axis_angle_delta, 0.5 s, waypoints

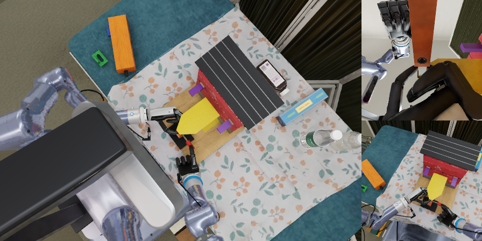R 315 -52 100, 79 62 -1, 0 -2 -100, 15, tips -36 76 127, -36 115 133, -33 84 80, -50 84 71, -68 90 65. L 315 12 135, -2 -90 44, 100 -3 0, 13, tips 45 73 127, 49 111 133, 39 83 80, 54 85 69, 70 91 59. Camera 247 -77 1108, 10 12 -99, 78 -62 0

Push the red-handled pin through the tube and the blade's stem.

right position: -0.4 -0.8 0.6; rotation: 0.99 -0.04 0.11 0.9; gripper: 0.0; thumb: 0.0 0.0 0.0; index: 0.0 -0.1 0.0
left position: -0.1 -0.2 0.2; rotation: -0.51 -0.27 -0.81 0.4; gripper: 0.0; thumb: 0.0 0.0 0.0; index: 0.0 -0.1 0.0
